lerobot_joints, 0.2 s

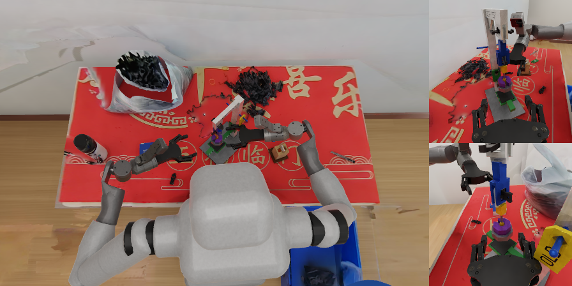R joints 8 33 -20 -93 22 4 68, 362 -31 180, 5 98 -21, 100 -5 1, 62. L joints 29 46 -10 -124 -35 11 -51, 320 122 224, 39 -89 -24, -91 -41 1, 72. Camera 0 44 1200, 32 -1 -95, -5 -100 0
{"right_j1.pos": 8.4, "right_j2.pos": 33.1, "right_j3.pos": -20.0, "right_j4.pos": -93.1, "right_j5.pos": 22.0, "right_j6.pos": 3.9, "right_j7.pos": 67.8, "right_grip.pos": 86, "left_j1.pos": 28.9, "left_j2.pos": 46.5, "left_j3.pos": -9.9, "left_j4.pos": -124.0, "left_j5.pos": -34.8, "left_j6.pos": 11.5, "left_j7.pos": -50.5, "left_grip.pos": 100}

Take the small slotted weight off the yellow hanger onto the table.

{"right_j1.pos": 9.5, "right_j2.pos": 30.3, "right_j3.pos": -22.4, "right_j4.pos": -93.1, "right_j5.pos": 19.9, "right_j6.pos": 5.1, "right_j7.pos": 65.6, "right_grip.pos": 85, "left_j1.pos": 28.9, "left_j2.pos": 46.5, "left_j3.pos": -9.9, "left_j4.pos": -124.0, "left_j5.pos": -34.8, "left_j6.pos": 11.5, "left_j7.pos": -50.5, "left_grip.pos": 100}
